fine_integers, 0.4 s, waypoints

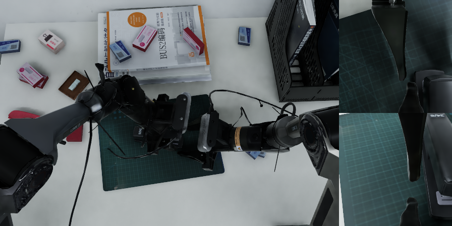R 261 -61 28, 16 83 -53, 98 -20 -1, 60. L 264 -32 56, -12 -49 -87, -98 21 1, 54. Camera -3 -10 854, 38 -2 -93, -3 -100 0
26078,-6117,2828,-17945,-14604,-9785,6009,26379,-3158,5587,17005,-20890,4383,5350

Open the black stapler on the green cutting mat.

26553,-4759,1627,-18036,-14765,-9837,6008,26602,-3704,4652,17106,-20911,4571,5216
